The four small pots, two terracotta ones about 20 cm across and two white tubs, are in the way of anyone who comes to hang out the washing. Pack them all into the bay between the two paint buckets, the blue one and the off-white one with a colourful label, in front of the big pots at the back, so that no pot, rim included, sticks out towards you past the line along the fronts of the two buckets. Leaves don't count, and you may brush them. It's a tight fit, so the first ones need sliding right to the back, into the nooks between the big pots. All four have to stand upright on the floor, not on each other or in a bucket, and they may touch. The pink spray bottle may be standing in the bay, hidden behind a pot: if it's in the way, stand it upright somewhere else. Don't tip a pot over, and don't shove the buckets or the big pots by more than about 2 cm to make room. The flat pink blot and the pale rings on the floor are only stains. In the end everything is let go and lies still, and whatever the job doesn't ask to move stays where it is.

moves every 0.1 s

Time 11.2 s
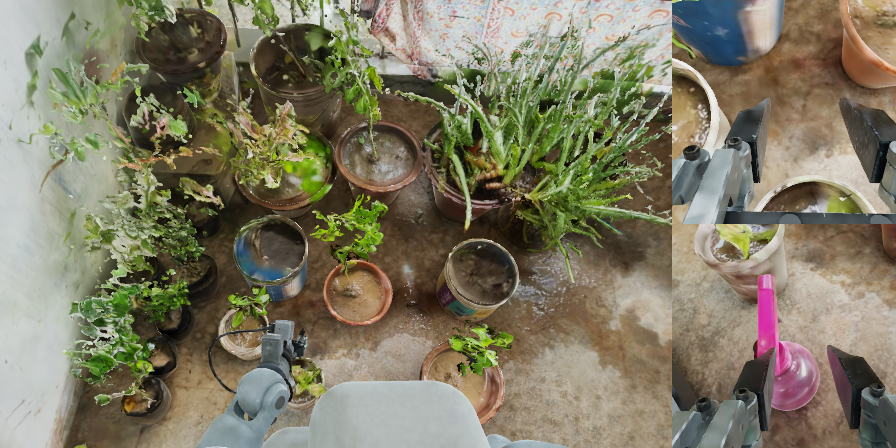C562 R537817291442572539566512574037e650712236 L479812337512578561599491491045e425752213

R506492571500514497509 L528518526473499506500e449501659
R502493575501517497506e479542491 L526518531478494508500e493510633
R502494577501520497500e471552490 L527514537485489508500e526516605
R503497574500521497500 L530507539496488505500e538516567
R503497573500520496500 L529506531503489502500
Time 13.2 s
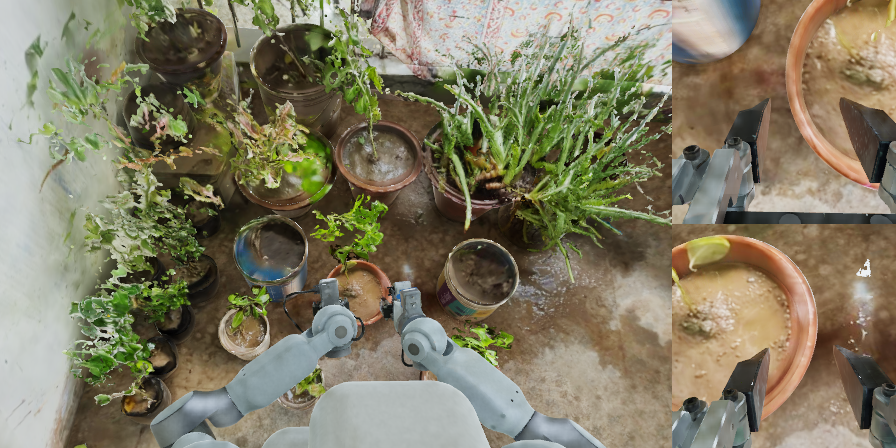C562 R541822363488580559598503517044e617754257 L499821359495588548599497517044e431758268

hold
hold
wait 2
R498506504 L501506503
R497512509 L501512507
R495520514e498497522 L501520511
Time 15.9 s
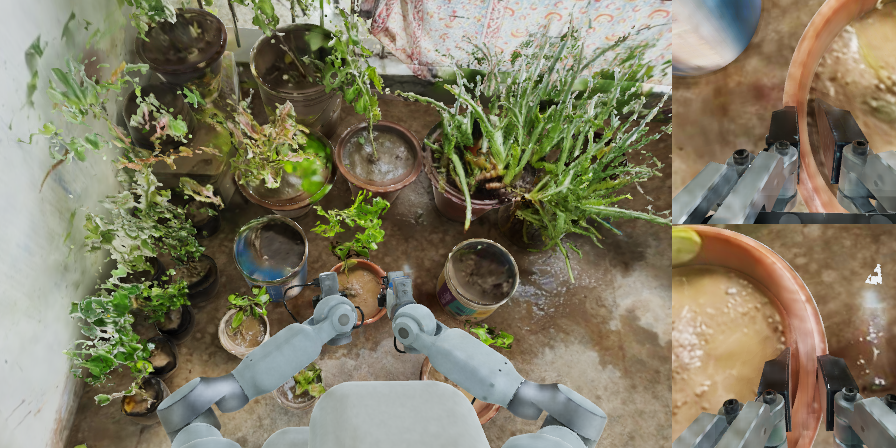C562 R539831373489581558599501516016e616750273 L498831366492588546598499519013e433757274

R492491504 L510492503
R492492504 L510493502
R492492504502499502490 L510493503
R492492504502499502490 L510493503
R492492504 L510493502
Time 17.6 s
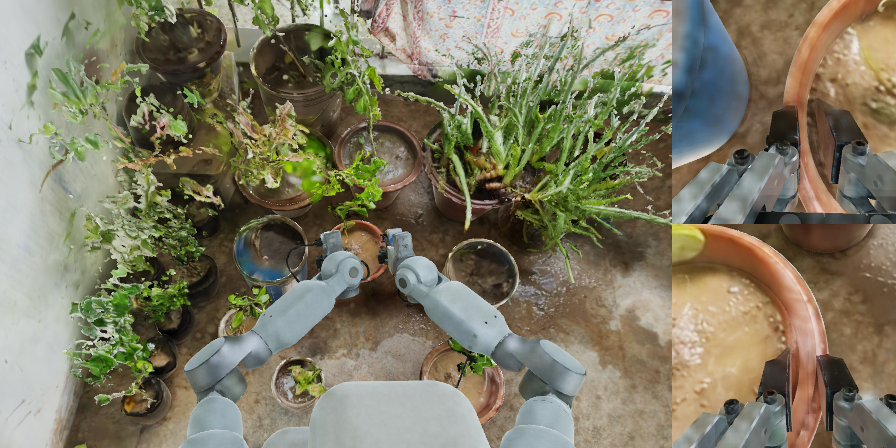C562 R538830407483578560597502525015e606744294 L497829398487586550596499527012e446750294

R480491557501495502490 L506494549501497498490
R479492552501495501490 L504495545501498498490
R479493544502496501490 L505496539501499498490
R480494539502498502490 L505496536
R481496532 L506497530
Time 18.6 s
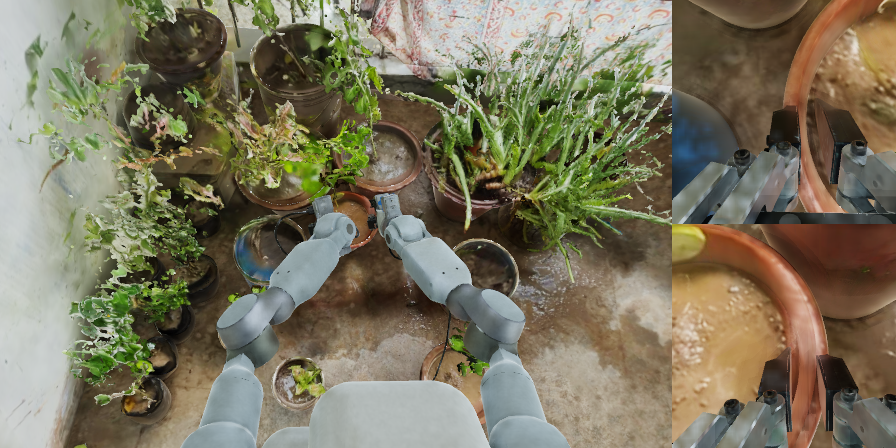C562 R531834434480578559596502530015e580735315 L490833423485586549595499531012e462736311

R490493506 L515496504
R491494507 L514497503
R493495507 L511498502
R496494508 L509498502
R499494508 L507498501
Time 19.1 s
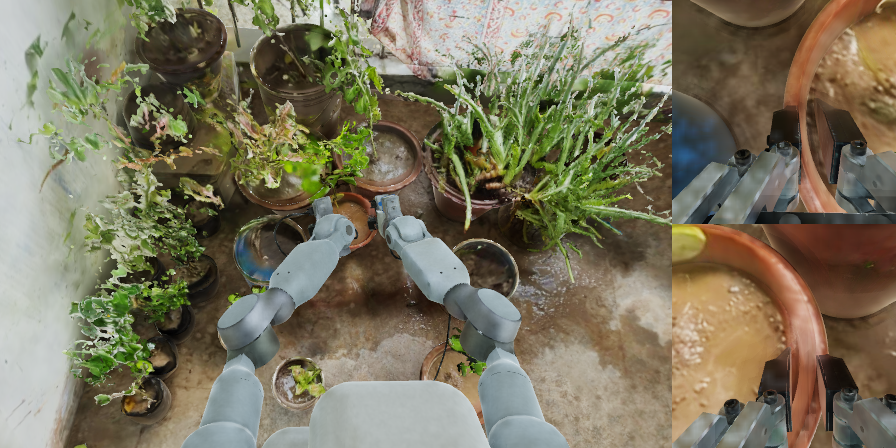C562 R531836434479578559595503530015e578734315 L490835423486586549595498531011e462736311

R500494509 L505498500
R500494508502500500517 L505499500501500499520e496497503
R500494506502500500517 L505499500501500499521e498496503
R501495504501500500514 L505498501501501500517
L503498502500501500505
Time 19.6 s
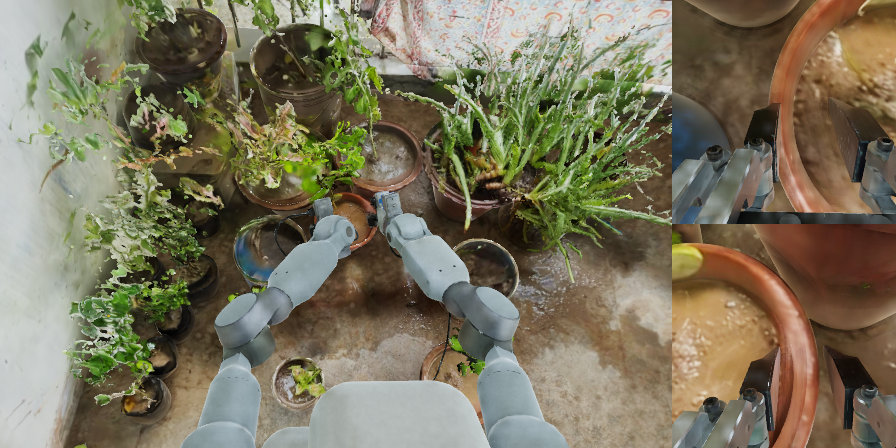C562 R531834436478577560595503531030e577734316 L492834423487585551595496531030e460736311

hold
hold
hold
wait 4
R502493494500500500508 L502492495500500500509
R504485488500500500508 L503484490500500500509
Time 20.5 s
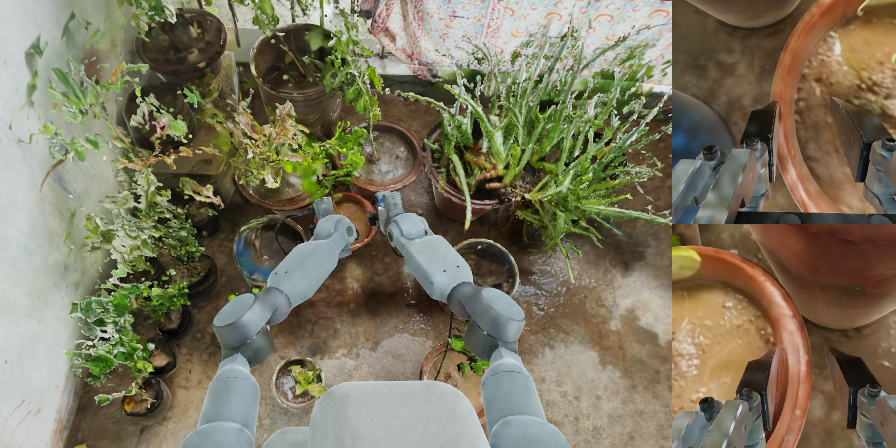C562 R533832435479577560595502530035e582734315 L491832422486585550595498531035e458736311

R503480481500499501506 L506475485500500499506
R499477477 L509469481
R494481468498499501500 L518471470500500498505
R488486459497499501500 L524476460500500497505
R478494445492498501506 L521486446498500496500
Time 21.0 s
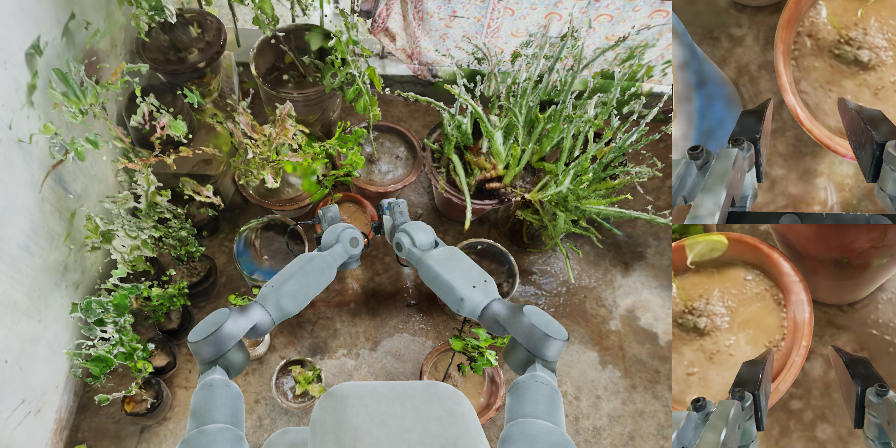C562 R534823423480578559595502530039e599736308 L496821409486586549595497532042e447740305

R476499435488498501505e521502487 L512492438497499495500
R473500433486498501500e515500491 L498497436496498494500
R476503432484498499500 L490498437495498494500
R473504433483499501500 L478498440495497495500
R474505434484500501500e506489507 L475498441495497494500
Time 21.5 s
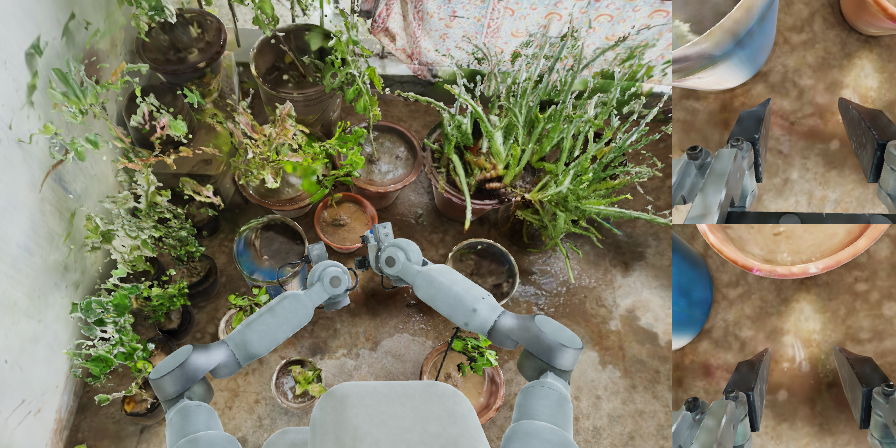C562 R522824386478592532595513527043e606737303 L492820374492591540593492537043e428747286

R479506436486500500500 L468499444495497494500
R479505436487501501500 L465499446495497494500
R480504433488504502500 L461499448495497494500
R481501433491507503500e509506488 L460500450495497494500
R480498432494509504500e512506485 L455499454495496494500
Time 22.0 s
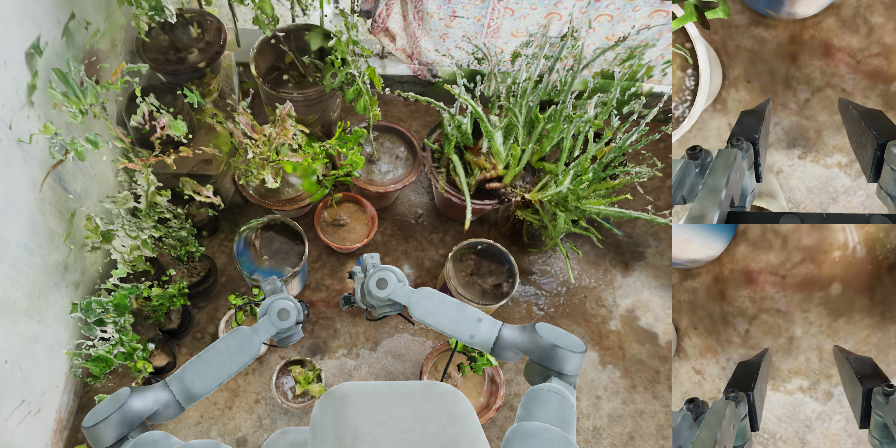C562 R513825357477596515596520517043e608738300 L474820350500595531590486542043e406742267

R481498430496509504500 L452499456494496494500
R478499427497510504500 L446499462495496495500
R478499427499511504500 L443499467495497496500
R477499427500510504500 L439500476495498497500
R477501426500510503500 L437500484496497497500e477455475
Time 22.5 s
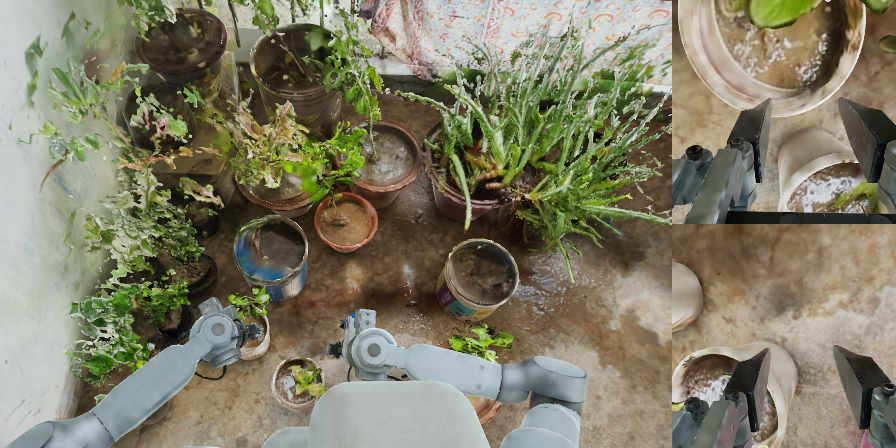C562 R504824322475595521596526495043e610747286 L446820330510597521585481549043e385718249

R478502435500508502500e488525466 L443503494497497499500e485467483
R480504443499505502500e487522469 L450505500498498500500
R487506461499504502500 L468507503499498499500
R491508473 L477509504
R495506487 L491506502
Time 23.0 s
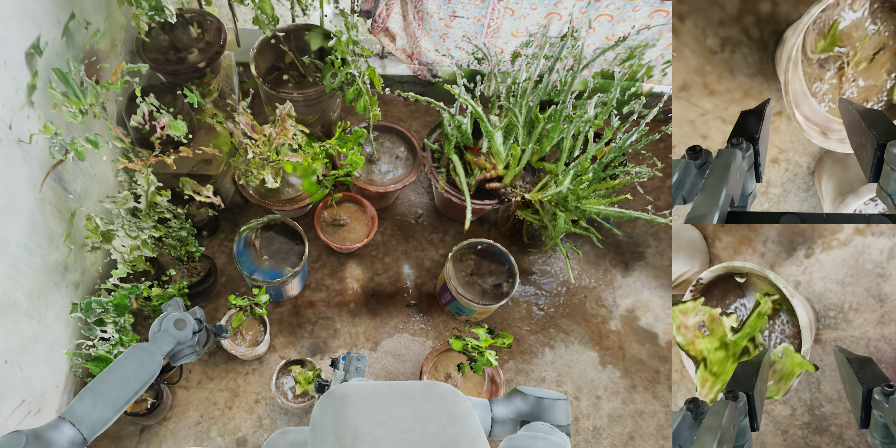C562 R497825303475594524595529487043e606755275 L429823330511598519583480552043e381708245

R498503493 L495502501
R500502497
R500502497
R500502497
R500502497
R500501498
hold
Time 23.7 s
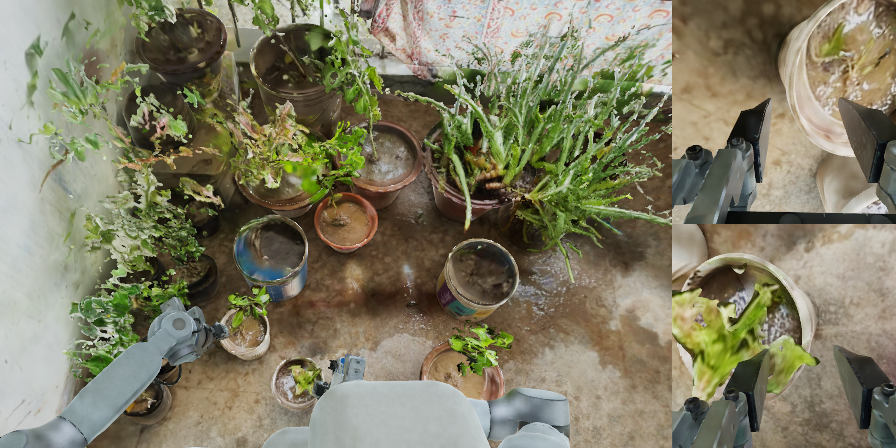C562 R497826302475594523595529487043e605755275 L428823330511598519583480552043e381709245

hold
R497508501 L500509502
R495516503 L500518504
R495523505 L503526504
R495526506 L503529504
R496521505 L503524503
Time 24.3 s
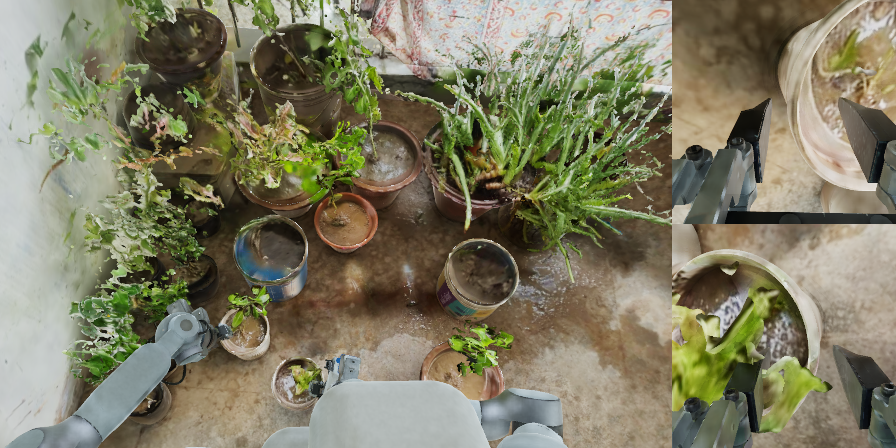C562 R494835304474594523595529487043e603757275 L428834333511598519583480552043e384717246

R498515503 L502517502
R499508502500500499460 L501508502499500500460
R500503500500500499460 L501503500499500500460
R500500500500500500469 L501500501500500500468
R500500500500500500489 L501500500500500500488
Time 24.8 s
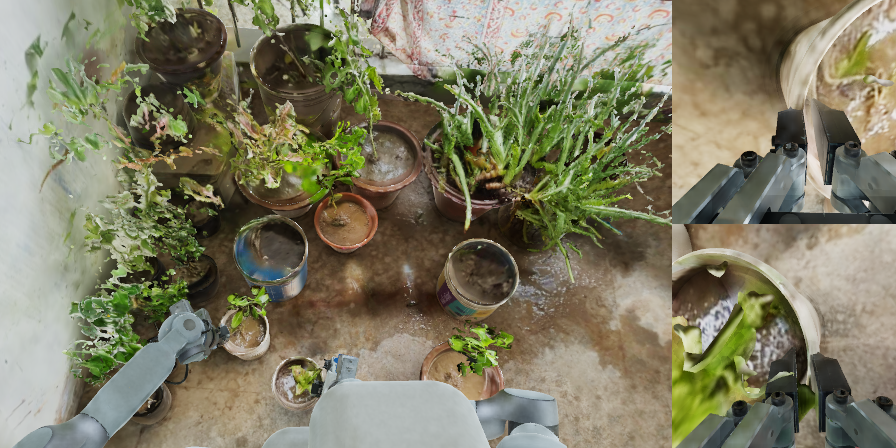C562 R493838305475594523595528487009e601757275 L428837333510598518583481552007e386720247

R500500500500500500492 L502500500500500500493
R500500500500500500492 L502500500500500500493
R500500500500500500492 L501500500500500500493
R500496500500500498492 L501496500499500501493
R500492500499500496492 L501491500499500502493
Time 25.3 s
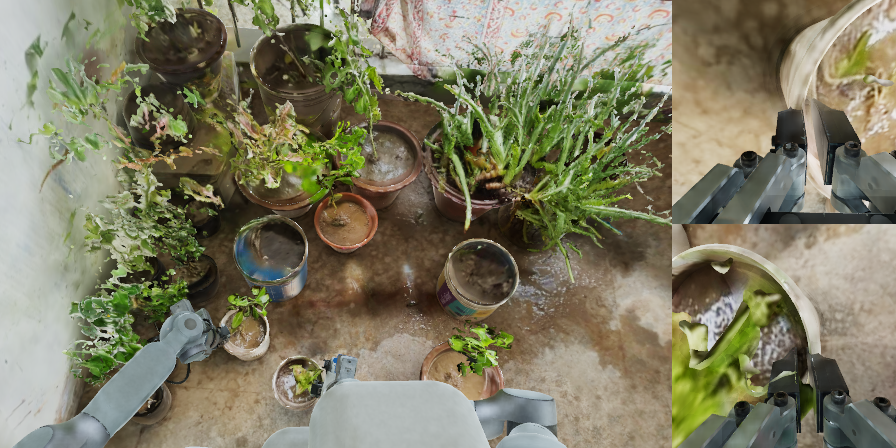C562 R493837305476594523595527486008e601758275 L428837333510598518583482552007e386720247

R500486501499500494493 L501483501498500503493
R501482502499500492500 L501476504498500504493
R499478503500500491500 L503475509500501504493
R497474505500499491500 L504478510500501503493
R493476506500499494496 L502486508
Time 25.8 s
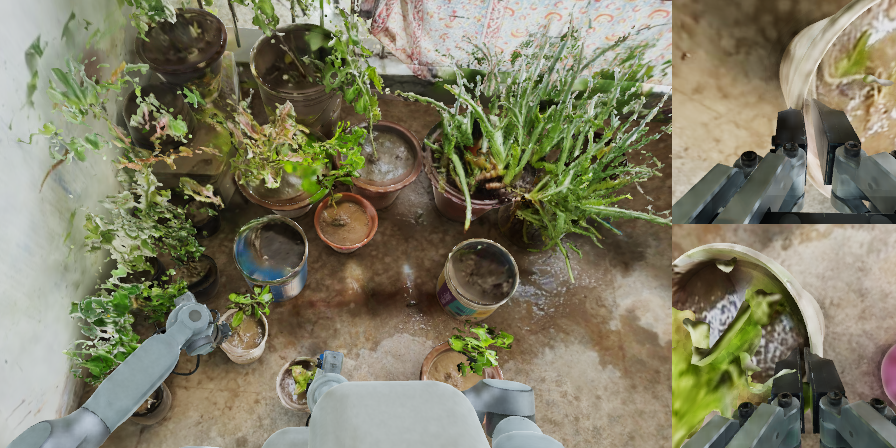C562 R495830302493598518598509485005e591758282 L428829331502599512585492553007e385719249

R492479507501499496496 L502492508e498494504
R497486514504498497496e488467556 L502494507e498494503
R498492514504498499496 L501495506
R497496506 L501495506
R496496502 L501495505
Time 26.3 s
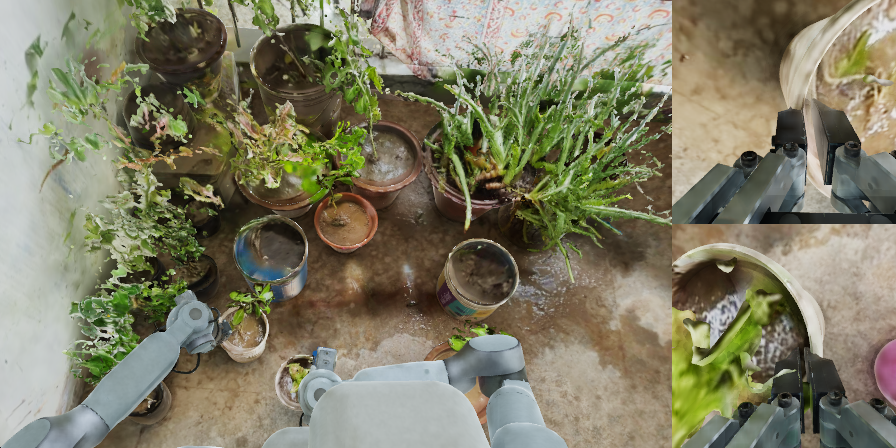C562 R495827304497598519599505486005e586748300 L429828332502599512585492552007e385718250

R496495504 L500496505
R496495504 L500497504
R496495503 L500499502
R497497502
R498498502
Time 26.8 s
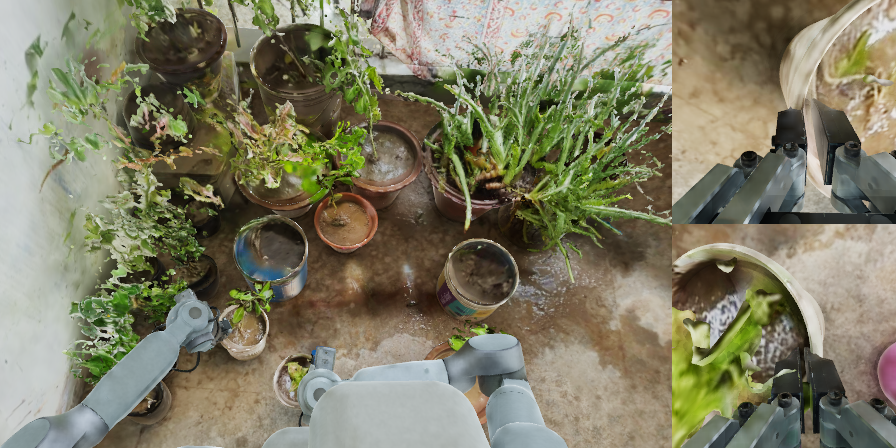C562 R494826304497598520599506486005e586748300 L429827333502599513585491552007e385718250

hold
hold
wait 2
R504499505
R507498509
R514499517500502500496
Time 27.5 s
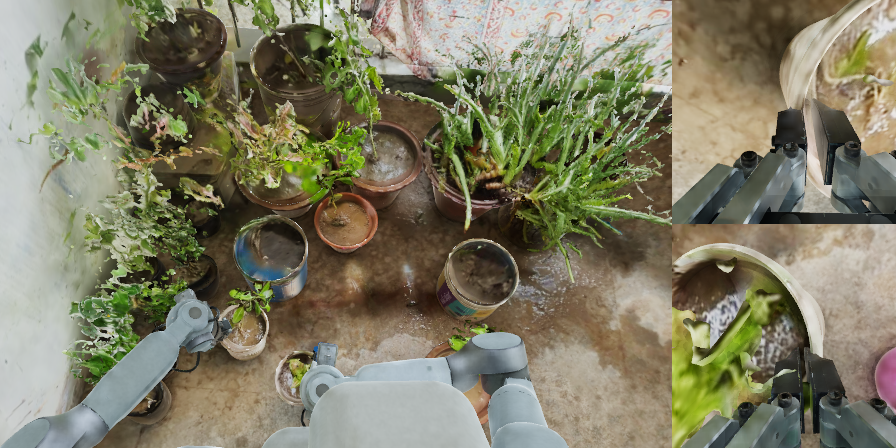C562 R496825307496598520599507486005e588747301 L429827333502599513585491552007e385718251

R517500522e516481516
R524501529501504500496e521477517 L507499501
R529500536502506500496 L514499502
R536502540500509499496 L529499504501500499493
R537501543500511499496 L539500505501499499493
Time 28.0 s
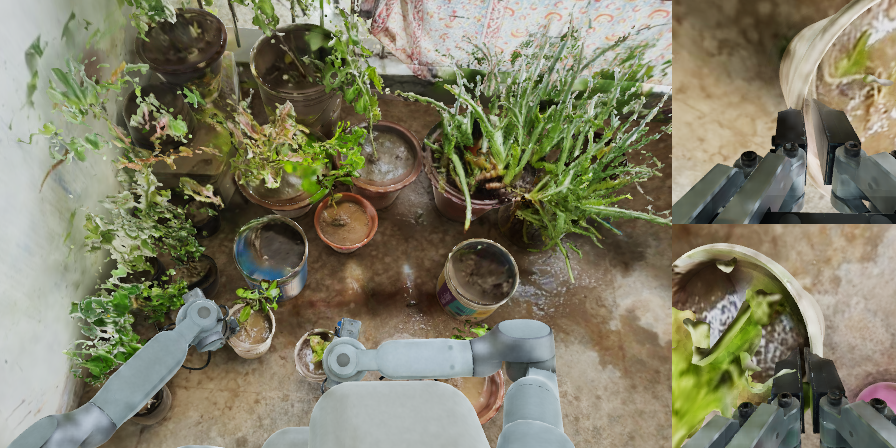C562 R509825322498598520597507477005e599739305 L435827334502599513584491554007e388722253

R540500549501513500496 L550500507500498499493
R541500550501514500496e525481503 L557500510500498499493
R542500550500516499496e520482504 L560500514501498499493
R543499552501516499496 L558500516500497499493
R543499553501517500496 L553500519500496500493
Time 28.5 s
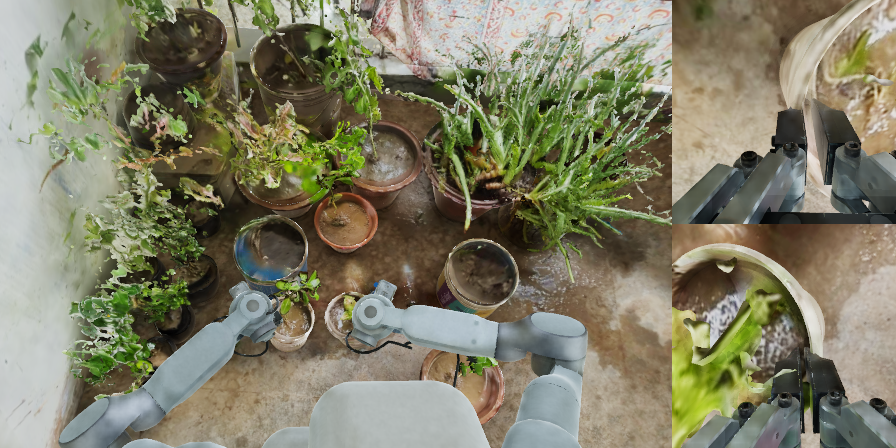C562 R528826346502598520588507453005e610732305 L462828340501599513580491559007e402738263

R543500552501518499496 L549500522500496500493
R541499552501519499496 L545500527501497499493
R541499553501519500496 L542501530502497498493e530511532
R541499555501519500496 L533503534503497497493e524505530
R542499555500519499496 L527504536503497497493
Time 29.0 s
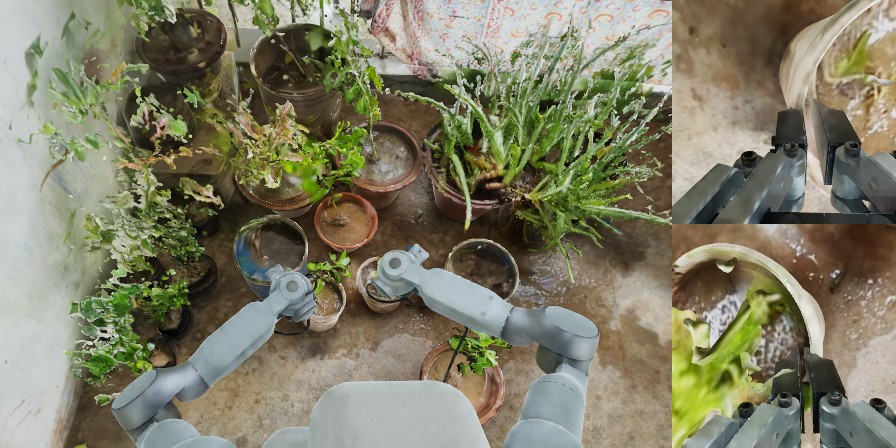C562 R545826368508598518572507431005e612729306 L482829352504599516577487563007e416746276

R538498553500517499496 L520505536503497497493
R534498551501515499496 L517505536503498497493
R532499548501514500496 L512504534
R530500545501513500496 L509503534501499499493
R529504547506512502496 L507504530e513494521
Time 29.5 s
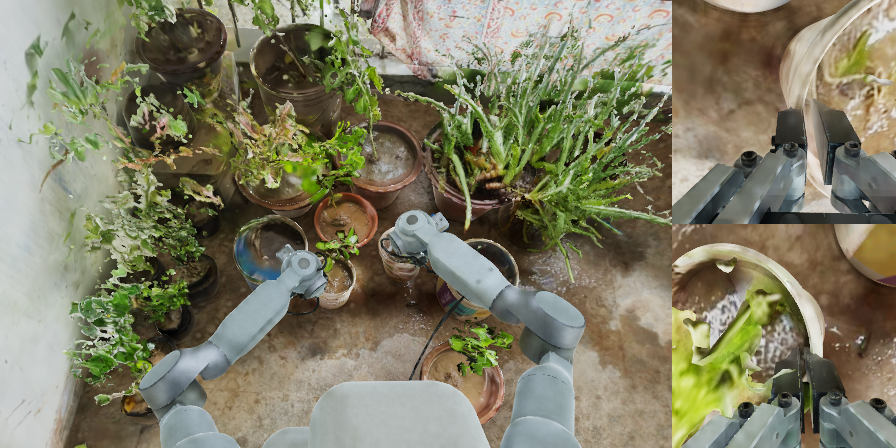C562 R560826394512598518551509415005e604727312 L489832371507598520573482566007e427747286

R528508550510511505496 L505505525e511494518
R528511547510510505496 L502507516
R526515541509509504496 L503508509
R522514535507507503496 L503508504
R520511531505506502496 L504507502
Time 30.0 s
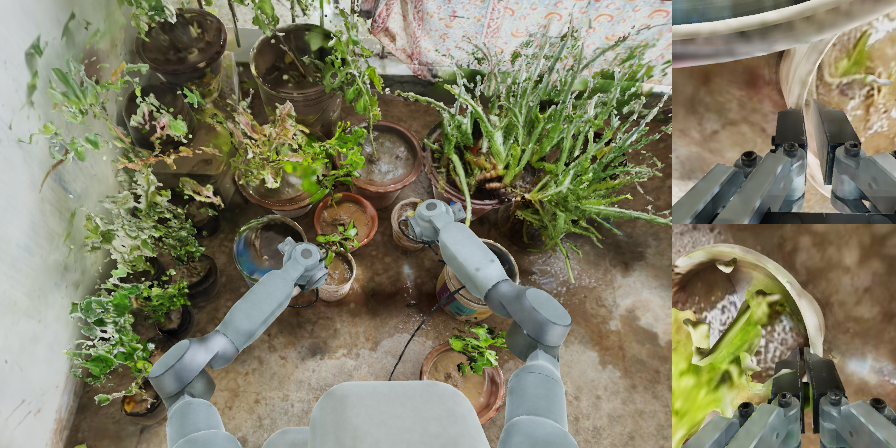C562 R569832416507594532538527412005e598729314 L489836377507598520573482566007e430746290

R518507527502504501496 L504505501
R516503526 L504504501
R513503519 L504502500500501500515
R512504512 L504502499500501500515
R511505506 L504502498500501499513
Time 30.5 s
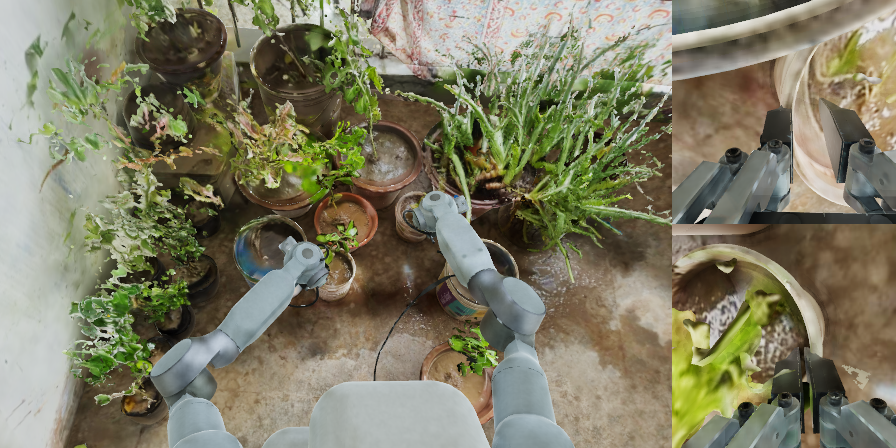C562 R572836424506594533537528411005e587728319 L490836378507598521573481566018e431746291

R509503504 L501503496
R507501504 L500504495
R507502502 L500504496
R506502502501501499523 L500503497e498497503
R506502501501501499523 L500502498e498497503
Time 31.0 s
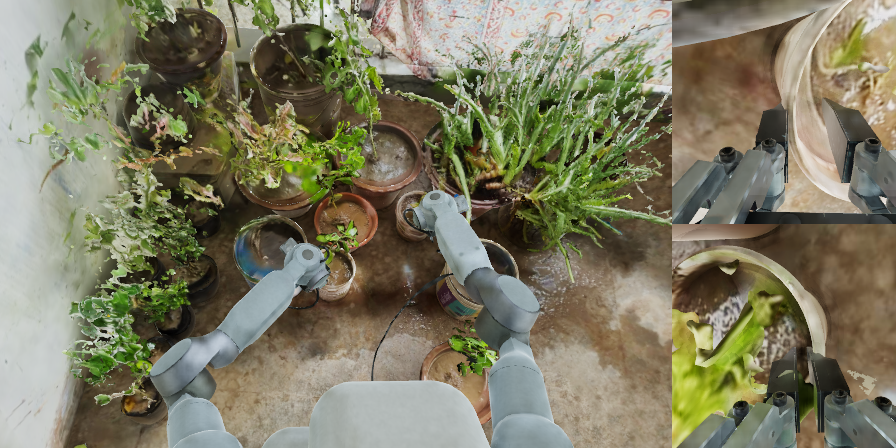C562 R572836425507594534536529412015e585727319 L491837377508598520573481565022e431746291

R506502499500501499518 L498500501
R506503497499501499505
R507504496
R507504496
R507504496
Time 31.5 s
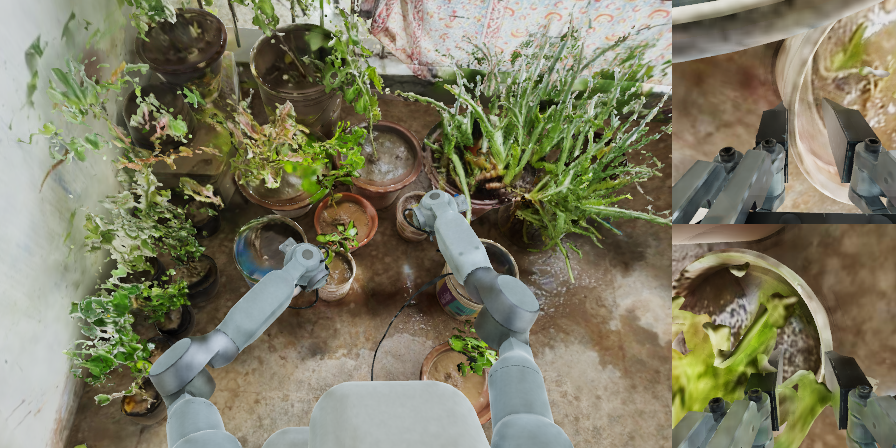C562 R573836426507594534536529411026e584727319 L491837377508598520573481565022e431746291

R505503497
R503503498
R501502498
hold
hold
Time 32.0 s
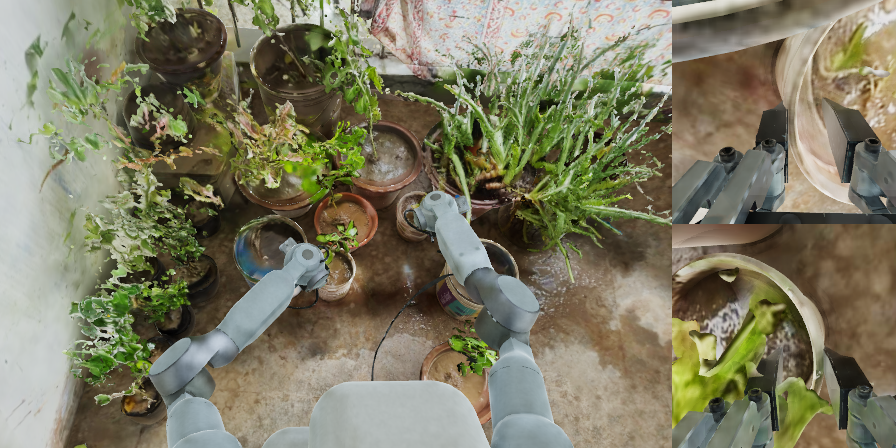C562 R573837425508594533536529411026e585727319 L491837377508598520573481565022e430746291

hold
hold
R500491497 L499492498
R499481493 L499483496
R494474490 L500475496
R488471486 L501471496
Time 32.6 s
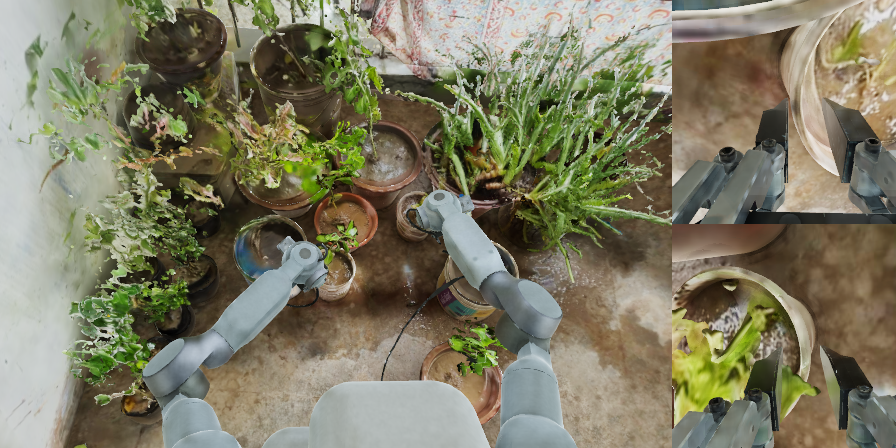C562 R575831422509594533535528410026e594727317 L490832375507598519573481566022e428745291

R483473469500493501518 L508474490
R481477454500488500518 L515479484
R481485441500482499512e550506463 L529486469501504498522
R480489435500478499500e546506460 L536490460501506497522e494503490
R485492431499476500500 L543495453500507495516e495505488
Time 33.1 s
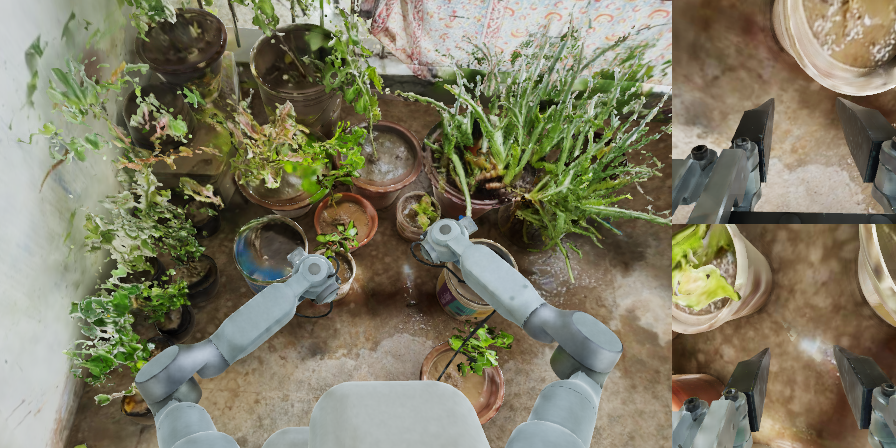C562 R571821398504594534554526420043e619728302 L498822364510597521574479563040e425745287

R490493431499474499500 L544497453501508495505
R502496432499472498500 L544500451501509494500
R509498431498471498500e540483455 L546501450501510493500
R522499435498471497500e539478453 L544499451501510494500
R526499439498471498500 L544496450501511493500
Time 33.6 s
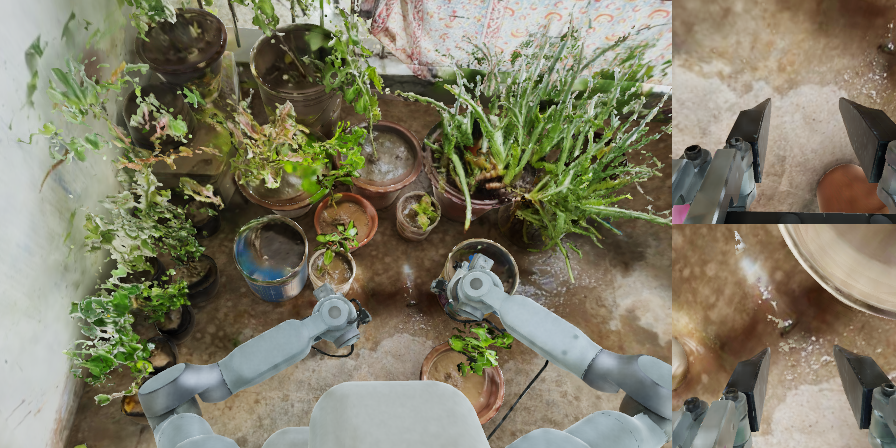C562 R576819362490595529589521461043e642716278 L522822339524595520581469550044e425750280

R534498442498472497500 L544493450501511493500
R536499441498472497500 L543493449501510493500
R537498441498473498500 L544493449501510493500
R537498440497475497500 L543494448500510494500
R536498442498478497500 L543495451500508494500
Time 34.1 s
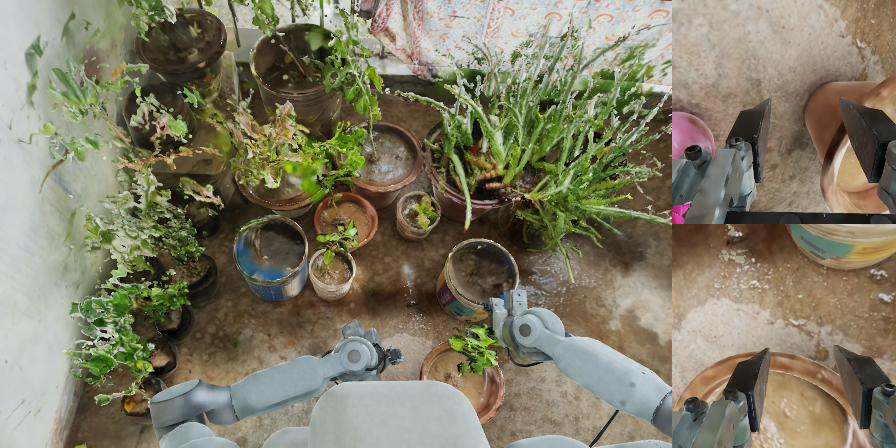C562 R596818334483596521598516508043e655695259 L543819315538591517584459535044e429755274

R534499443498479498500 L542496453501507495500
R530502449497484498500 L535499459500506496500
R525503457498490499500 L531500466500505497500
R515505473499494500500 L521503480500503498500e514508490
R510508482499496499500 L515506486e511506492
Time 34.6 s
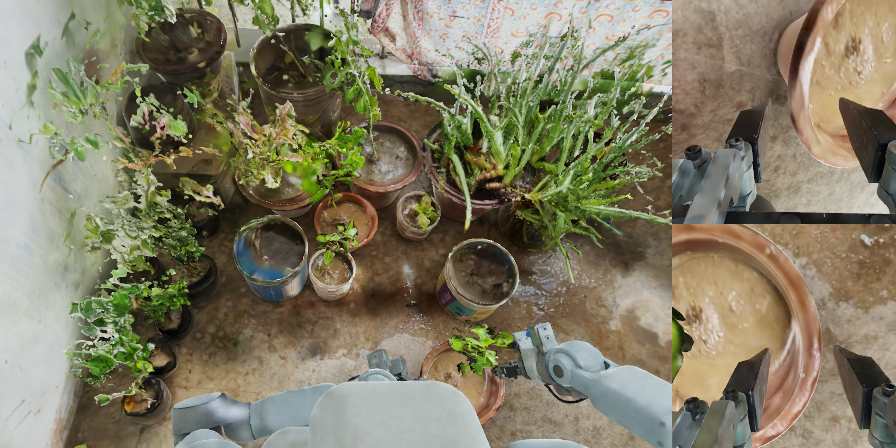C562 R609819314481597515595514529043e657681249 L558819299544589515584454527044e437760270

R503505493 L506505494
R501502497 L503501498
hold
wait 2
R498505501 L504505501
R496511502 L508511502
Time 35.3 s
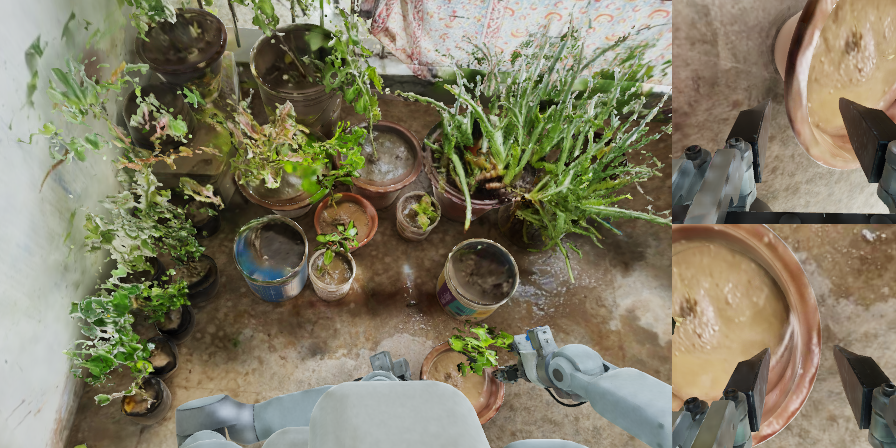C562 R609821313481597515594513530043e657681249 L560820299544589514584454528044e438760269

R493519502 L512519503
R492524502 L515524504
R493523501 L513525504
R494520500 L511522503
R496515500 L507516502
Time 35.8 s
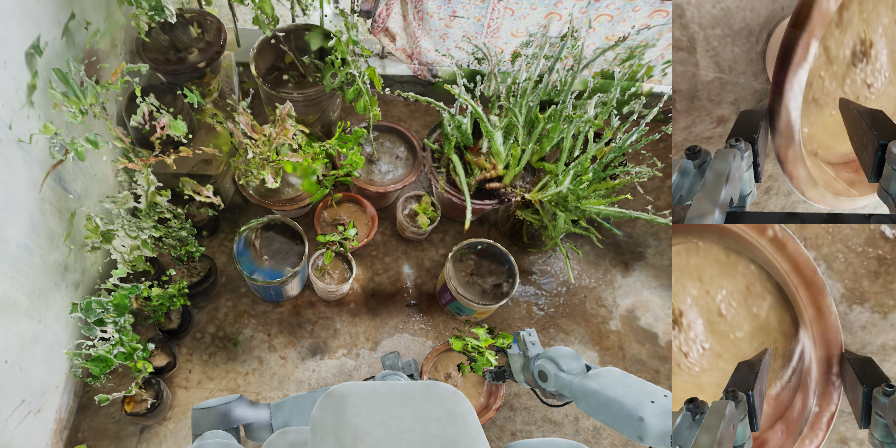C562 R605831314481597515594514531043e656690254 L567831301544588514584453528044e445762269

R497511500 L505512501
R499506500500500500460 L503507500500501500460
R500502500500500500460 L501502499500501500460
R500500500499500500469 L500500499500500500468
R494500498499500502484 L503498500500500499487
